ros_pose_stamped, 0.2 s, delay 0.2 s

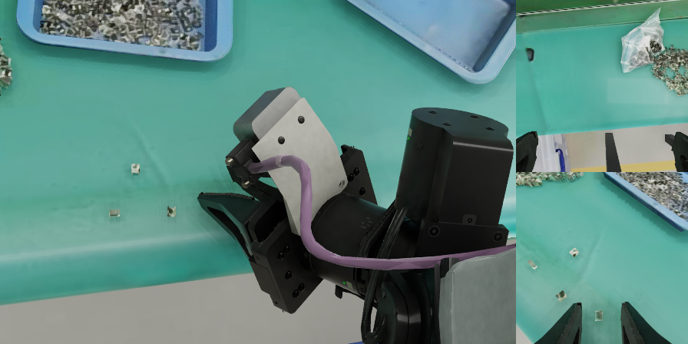R 299 -152 24, 58 58 -57, 71 -70 1, 25. L 275 277 316, 49 1 -87, 2 -100 -1, 90. Camera 3 3 714, 40 -23 -89, -9 -97 21
right_pose: {position: {x: 0.2989, y: -0.1518, z: 0.0238}, orientation: {x: -0.818, y: -0.343, z: -0.428, w: 0.174}}
right_gripper: {position: 0.0255}
left_pose: {position: {x: 0.2745, y: 0.2765, z: 0.3163}, orientation: {x: -0.967, y: -0.008, z: -0.255, w: 0.005}}
left_gripper: {position: 0.0896}

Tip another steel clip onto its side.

right_pose: {position: {x: 0.2958, y: -0.1495, z: 0.0127}, orientation: {x: -0.812, y: -0.346, z: -0.431, w: 0.185}}
right_gripper: {position: 0.0256}
